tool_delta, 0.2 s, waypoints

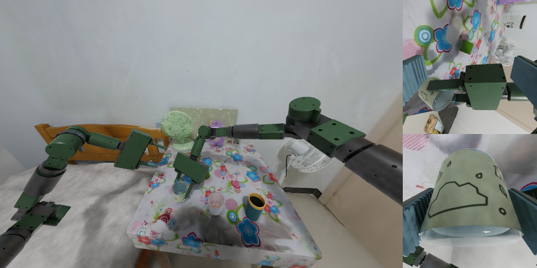R -89 458 326, -36 83 -43, 81 5 -58, 65. L -195 340 416, 71 61 36, 48 -79 39, 85. Base. Camera 548, 0 47 88, 100 0 0

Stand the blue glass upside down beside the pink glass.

R512503520498499505481 L500500500500500500501 B500500500
